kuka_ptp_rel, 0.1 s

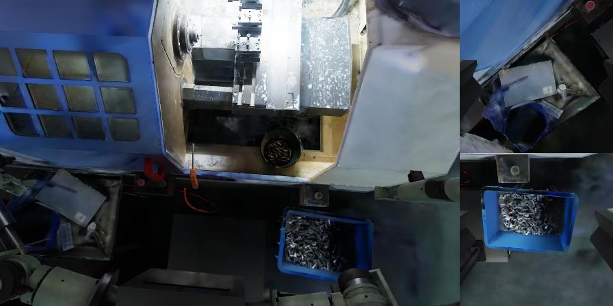R joints 42 7 1 -108 121 119 52, 285 -520 579, 1 3 -100, 0 -100 -3, 75. L joints -1 34 -83 -120 -137 141 -63, 279 514 583, 23 -5 -97, -63 -77 -10, 75. Camera 196 -113 1340, 23 5 -97, 8 -100 -3

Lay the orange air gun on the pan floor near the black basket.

R: PTP_REL {A1 -0.29, A2 0.77, A3 -0.06, A4 -0.50, A5 0.13, A6 -1.09, A7 -0.14}
L: PTP_REL {A1 -0.04, A2 0.04, A3 0.02, A4 -0.02, A5 -0.01, A6 -0.11, A7 -0.04}
